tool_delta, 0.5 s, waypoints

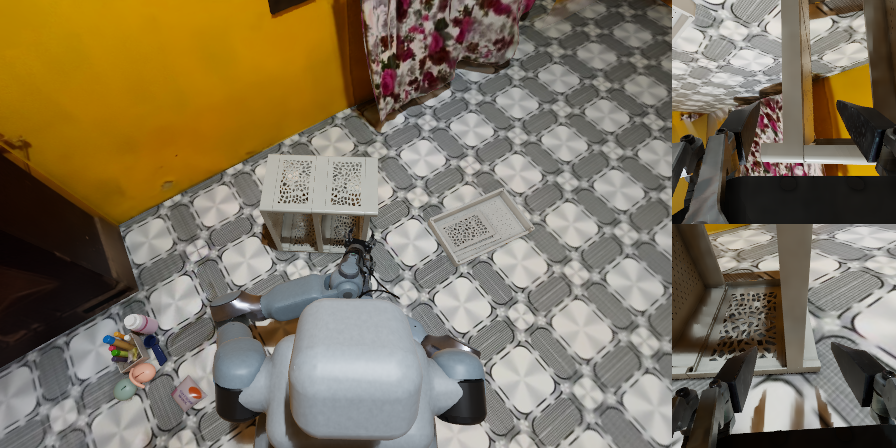R 90 1341 490, 5 47 88, 100 -1 -5, 65. L 79 1076 484, 23 55 81, -96 0 27, 65. Camera 1444, -1 90 43, 100 2 0

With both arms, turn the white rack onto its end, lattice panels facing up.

R501501496500498501501 L499500495501500501501
